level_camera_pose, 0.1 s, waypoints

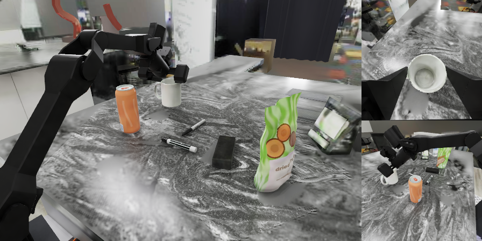R -51 247 830, 28 66 70, 93 0 -38, 74. Camera 373, -1 45 89, 100 3 0
R487562457528566570593500462074

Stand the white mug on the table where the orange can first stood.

R487561457528566570593500463035
